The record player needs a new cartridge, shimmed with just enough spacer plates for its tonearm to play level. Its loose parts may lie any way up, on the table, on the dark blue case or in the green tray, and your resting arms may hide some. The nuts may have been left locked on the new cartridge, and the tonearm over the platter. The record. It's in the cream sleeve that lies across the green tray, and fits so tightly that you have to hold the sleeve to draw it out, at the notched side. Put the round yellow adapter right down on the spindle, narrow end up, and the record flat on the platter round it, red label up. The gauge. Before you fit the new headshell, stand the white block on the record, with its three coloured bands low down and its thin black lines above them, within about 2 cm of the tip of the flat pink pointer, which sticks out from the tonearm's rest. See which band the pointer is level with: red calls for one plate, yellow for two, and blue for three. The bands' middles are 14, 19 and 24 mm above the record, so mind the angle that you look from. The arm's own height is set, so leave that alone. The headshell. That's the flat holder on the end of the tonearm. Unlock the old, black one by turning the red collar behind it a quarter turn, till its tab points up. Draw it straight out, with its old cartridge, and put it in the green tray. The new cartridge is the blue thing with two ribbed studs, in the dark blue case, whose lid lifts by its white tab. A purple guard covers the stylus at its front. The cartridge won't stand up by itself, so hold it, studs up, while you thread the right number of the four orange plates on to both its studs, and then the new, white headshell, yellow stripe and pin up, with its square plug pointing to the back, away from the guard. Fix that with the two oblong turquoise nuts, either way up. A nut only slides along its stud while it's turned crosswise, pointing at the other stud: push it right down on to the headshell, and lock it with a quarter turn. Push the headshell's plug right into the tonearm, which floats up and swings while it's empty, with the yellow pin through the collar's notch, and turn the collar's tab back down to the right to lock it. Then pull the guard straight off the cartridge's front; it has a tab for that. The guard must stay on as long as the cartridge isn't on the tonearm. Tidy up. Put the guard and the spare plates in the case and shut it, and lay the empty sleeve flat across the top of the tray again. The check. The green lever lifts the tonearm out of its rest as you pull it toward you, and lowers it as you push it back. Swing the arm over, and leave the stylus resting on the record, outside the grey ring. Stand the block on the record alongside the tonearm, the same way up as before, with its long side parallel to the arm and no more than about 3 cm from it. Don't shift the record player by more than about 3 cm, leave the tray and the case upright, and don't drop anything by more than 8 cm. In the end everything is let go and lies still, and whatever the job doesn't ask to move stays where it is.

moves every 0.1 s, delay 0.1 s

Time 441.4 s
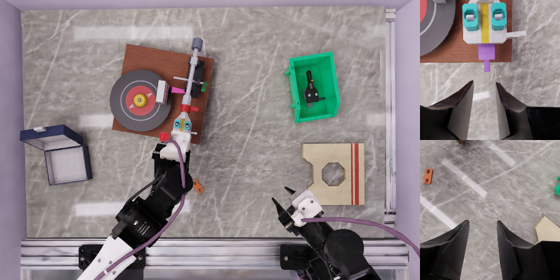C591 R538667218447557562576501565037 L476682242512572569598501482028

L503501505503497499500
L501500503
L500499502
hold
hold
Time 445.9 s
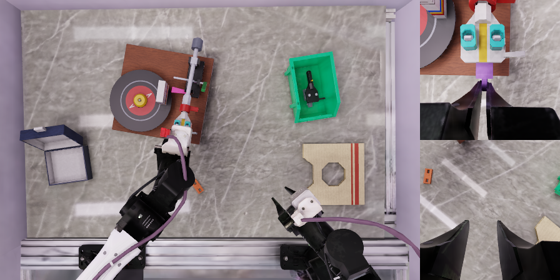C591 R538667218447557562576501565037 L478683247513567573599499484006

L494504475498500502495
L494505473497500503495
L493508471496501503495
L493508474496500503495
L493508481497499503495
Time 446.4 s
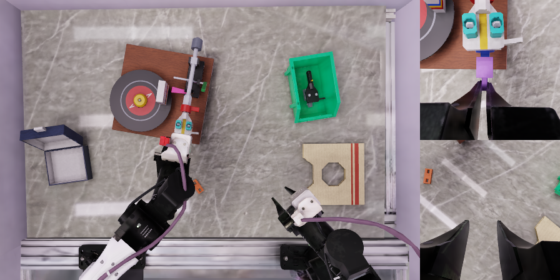C591 R538667218447557562576501565037 L478682242514566573599499483005

L493507487497498502500
L494508489497499503495
L493508490498499503495
L494507490498499502495
L494507491
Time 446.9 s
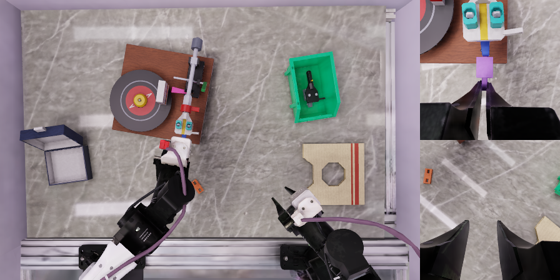C591 R538667218447557562576501565037 L477682241513567573599499483006

L495505494
L497502498
hold
hold
hold
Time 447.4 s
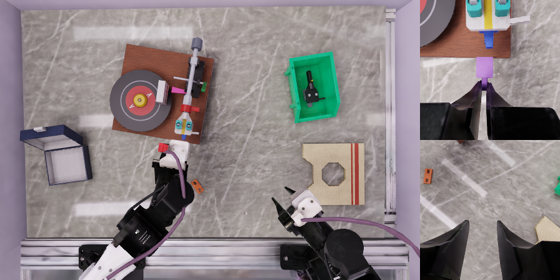C591 R538667218447557562576501565037 L476683239512568572599500484006

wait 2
L486502499
L471504498499500500495
L458505497
L468499501
L471499502500503498495
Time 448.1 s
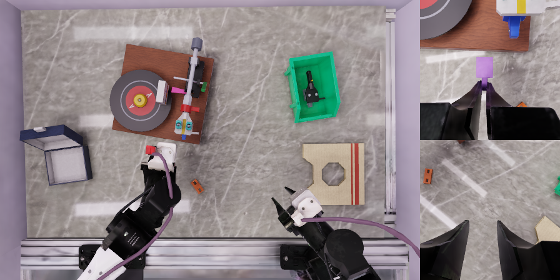C591 R538667218447557562576501565037 L466685237508570571599501488006

L473501502499504498495
L465506499498505499495
L473503501499504499495
L475501500499506499495
L474502500499506499495
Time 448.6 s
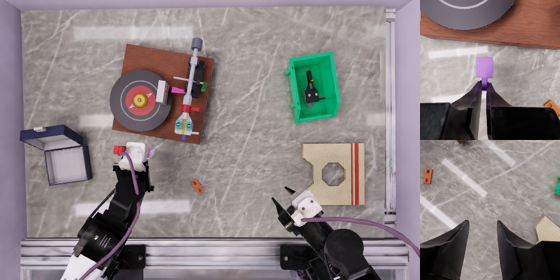C591 R538667218447557562576501565037 L452686237506571571600501491006

L465506499498506499495
L473504499499505499495
L475503499499507499495
L475504499499508498495
L466506498498507498495
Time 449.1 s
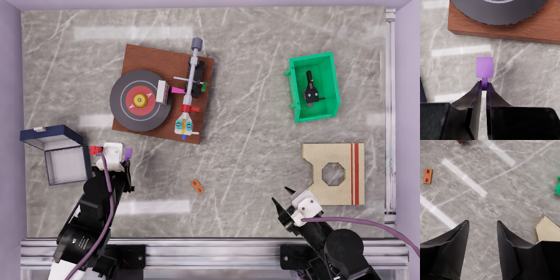C591 R538667218447557562576501565037 L438687236506572569600500491006

L474505499499506499495
L477504498499508499495
L477505497499509499495
L466506497498508498495
L474505497499506499495
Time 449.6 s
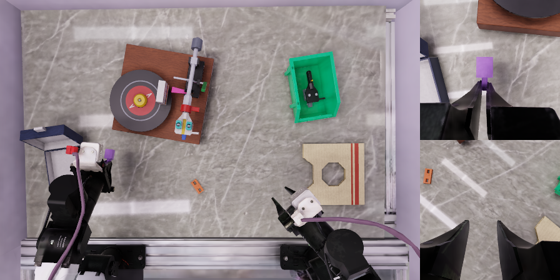C591 R538667218447557562576501565037 L422689235503573568600501494006

L477505497499508498495
L478507498499509498495
L468508498498509498495
L475508498498507498495
L478506500498509498495
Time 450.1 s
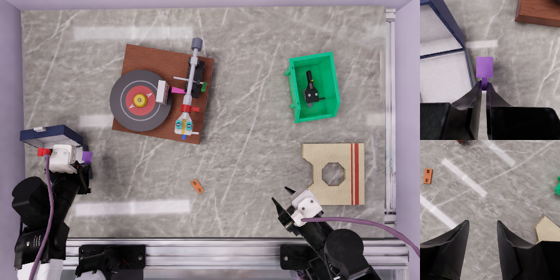C591 R538667218447557562576501565037 L407692232501575566600501497006

L476501503501509498495
L466500504501508497495
L472496507502507498495
L473496509503509498495
L476496509504509498495
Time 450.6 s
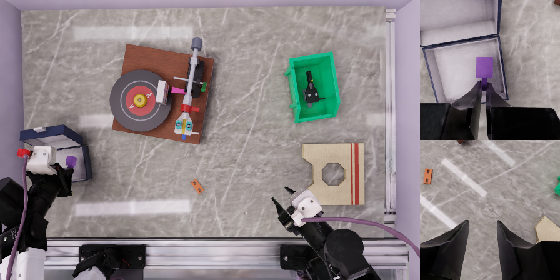C591 R538667218447557562576501565037 L396695230502578563600500496006

L472499508504508498495
L472499507504506498495
L484502509504508498495
L492503511505508498495
L497505511505507498495
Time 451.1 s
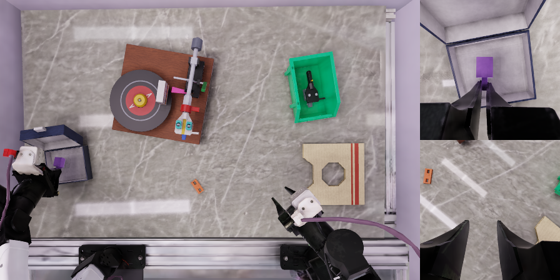C591 R538667218447557562576501565037 L387698229503579561600500495006

L498504512506506498495
L498504512506505498495
L499507510505505498495
L500508508505505497495
L501509506504505497495
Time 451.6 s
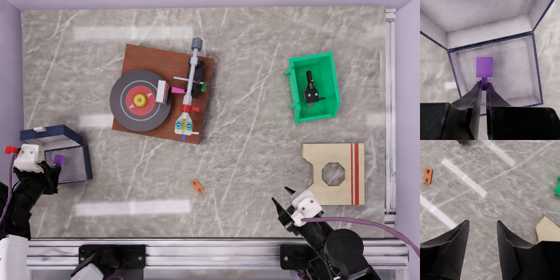C591 R538667218447557562576501565037 L385700231504578562600501492006

L502509505504504497495
L502506506504504497495
L503504506504504497495
L503503506504504497495
L503503505504504496495
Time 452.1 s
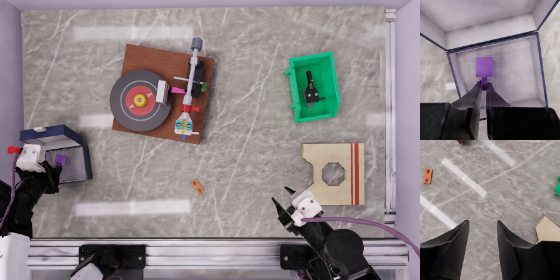C591 R538667218447557562576501565037 L385702231504578562600502492006

L504503505503504496495
L504502504503504496495
L504502504503504496495
L504502502501503497495
L504502501500502498495
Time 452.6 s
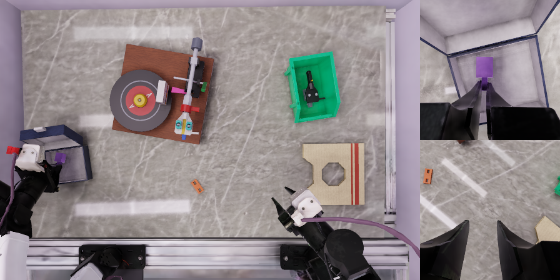C591 R538667218447557562576501565037 L385703232506576565600500490006

L503501499
L502501498
L502501498
L502501498
L502501498
L502501498
L502501498
L502501498
L501501498
L501501498
L501501498
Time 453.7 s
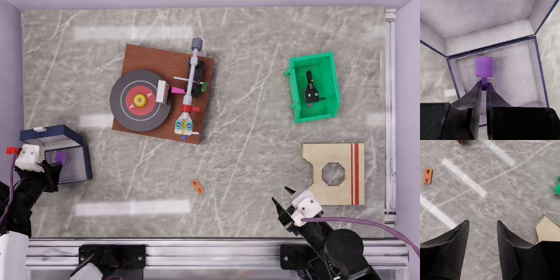C591 R538667218447557562576501565037 L385703232507575565599500489006

L501501499
L501501499500500499514
L501501499500500500508
L500501500500500500506
L496496504503500502500
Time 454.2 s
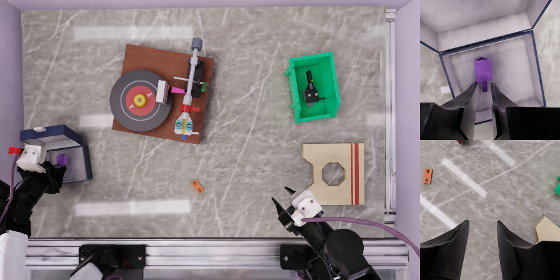C591 R538667218447557562576501565037 L387704230510578562599496489014

L495495506504500503500
L495495506504500503500
L495495506504500503500
L495488506503500503500
L496483504503500502500
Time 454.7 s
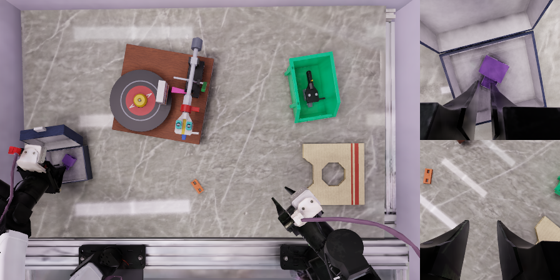C591 R538667218447557562576501565037 L386704231509577563599497489014

L497477502
L497471503
L497467503
L498467502
L502470499
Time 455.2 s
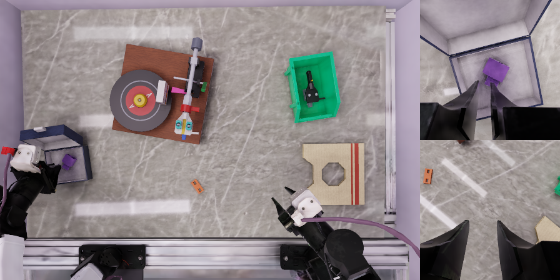C591 R538667218447557562576501565037 L385698232508576565599499489014

L504471498499499499500
L519477496497496499500
L532482494496493499500
L531488493496493499500
L532497488495489498500
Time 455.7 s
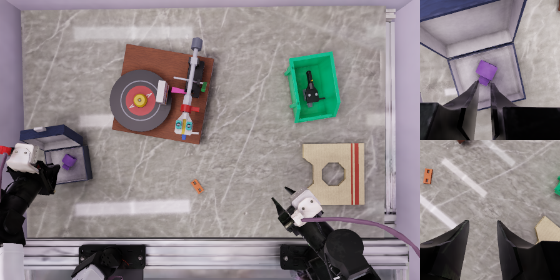C591 R538667218447557562576501565037 L391689233508575565599500488014

L532508484492486497500
L540514483490485497500
L542511484491484498531
L538508485492482498531
L536509485492481499523
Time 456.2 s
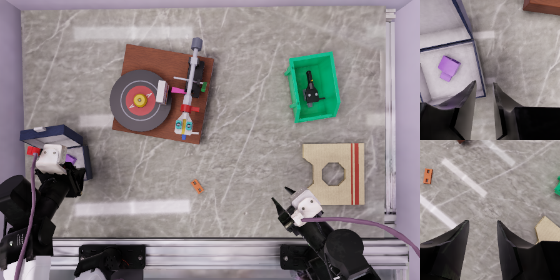C591 R538667218447557562576501565037 L408690231505579562600498495032

L535510485491480499500
L535511484491480499500
L533511484492479500500
L532510484492478500500
L532511484492478501500
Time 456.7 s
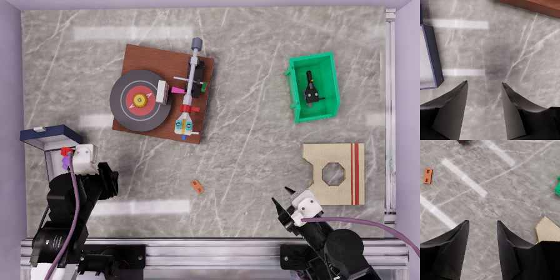C591 R538667218447557562576501565037 L429692227501583556600494507044

L531511486492478501500
L530508489493478502500
L531502493495479502500
L532498497497479502500
L533498497497479502500
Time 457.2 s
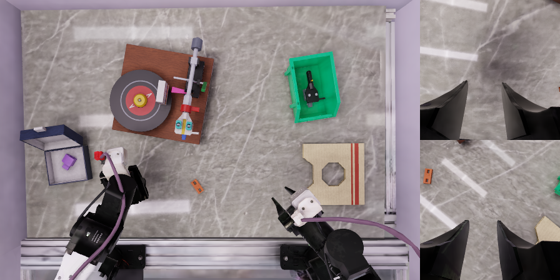C591 R538667218447557562576501565037 L445697221496589546598494520044

L533500496497479503500
L532500496497480503500
L532501496497481503500
L532500496497481503500
L532500496497481504500
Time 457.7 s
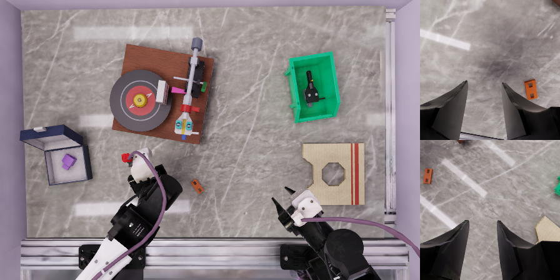C591 R538667218447557562576501565037 L463699218491592538594495535044

L532501495497482504500
L528501495498483505500
L521501495498485505500
L515500496499487505500
L507499498499490506500
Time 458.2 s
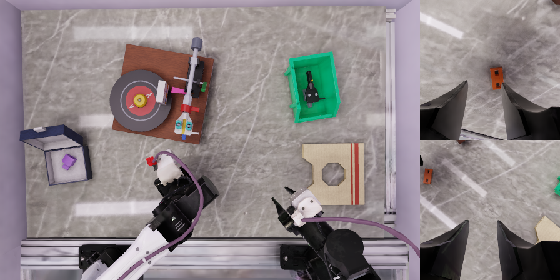C591 R538667218447557562576501565037 L481701216488594531587495550044

L503501499499492506500
L500503499499493506500
L499504499500494505500
L499504498500496505500
L500503499500496505500
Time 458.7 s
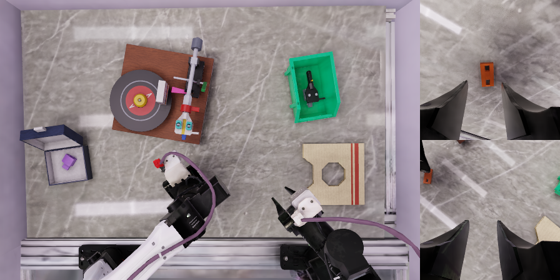C591 R538667218447557562576501565037 L484703216485595529583496555044

L501503500500497505500
L501503501500497505500
L499502500500497505500
L496500500500498504500
L495498501500498504500
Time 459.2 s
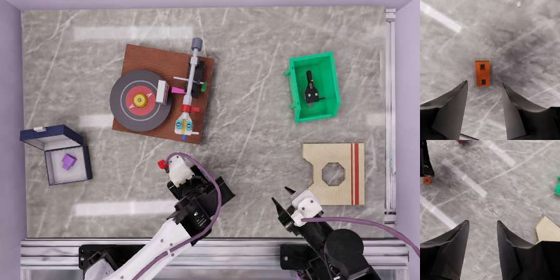C591 R538667218447557562576501565037 L487705215484595528582497557044

L494497501500499504500
L494497501500499504500
L494497501500499504500
L494498501500499504500
L494499501500499504500
L494500501500499504500
